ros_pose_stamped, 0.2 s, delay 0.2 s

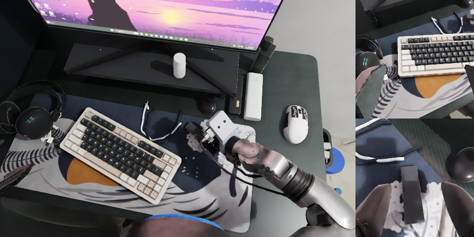R 307 -44 55, 53 63 -56, 76 -65 -1, 52. L 163 338 225, 71 -42 -57, -49 -87 3, 82. Camera 90 11 670, 37 3 -93, 8 -100 0
right_pose: {position: {x: 0.3068, y: -0.0435, z: 0.0550}, orientation: {x: -0.803, y: -0.369, z: -0.424, w: 0.200}}
right_gripper: {position: 0.0522}
left_pose: {position: {x: 0.1635, y: 0.3383, z: 0.2251}, orientation: {x: 0.858, y: -0.219, z: 0.446, w: 0.131}}
left_gripper: {position: 0.0818}

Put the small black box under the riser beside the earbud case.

right_pose: {position: {x: 0.2994, y: -0.0440, z: 0.0558}, orientation: {x: -0.783, y: -0.406, z: -0.416, w: 0.221}}
right_gripper: {position: 0.0516}
